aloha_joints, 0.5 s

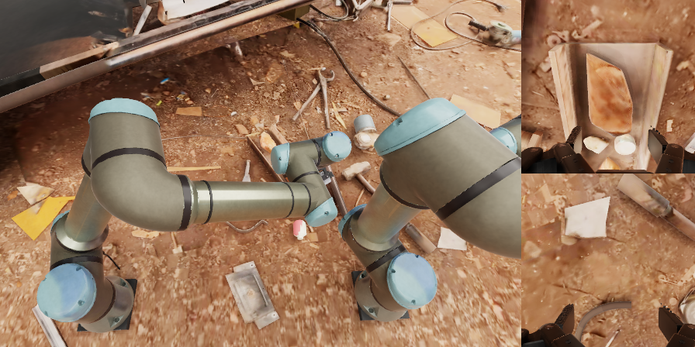R joints 26 -97 125 -119 -90 -40, 298 -695 154, 1 0 -100, 39 92 1, 88. L joints 15 -53 82 -113 -66 -104, 412 -180 74, 36 21 -91, -49 87 1, 72. Camera -126 -39 936, 52 -2 -86, -3 -100 0
[0.268, -0.922, 1.426, -1.971, -1.159, -1.820, 0.82, 0.461, -1.687, 2.177, -2.073, -1.571, -0.692, 1.00]

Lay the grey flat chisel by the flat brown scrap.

[0.404, -1.012, 1.565, -2.068, -1.322, -1.416, 0.83, 0.461, -1.687, 2.177, -2.073, -1.571, -0.692, 1.00]
